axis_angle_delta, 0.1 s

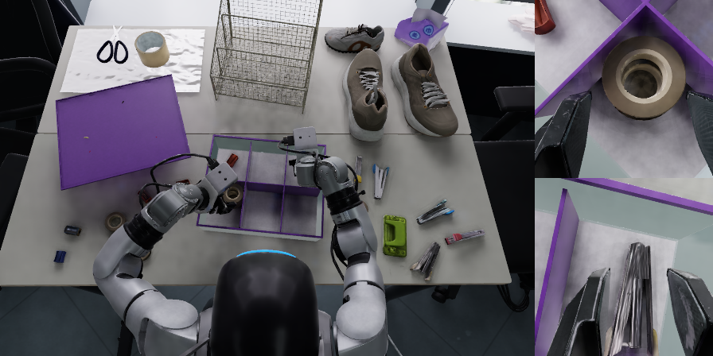R 406 -97 49, 56 -6 -83, 8 -99 12, 33. L 314 99 49, 39 -42 -82, -77 -63 -4, 56. Camera -2 7 851, 41 -1 -91, 1 -100 1

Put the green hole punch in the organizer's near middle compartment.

right position: -0.1 0.2 3.3; rotation: 0.43 -0.90 0.12 4.4; gripper: 3.3
left position: -0.4 0.0 3.8; rotation: -0.92 -0.40 -0.01 3.8; gripper: 5.5
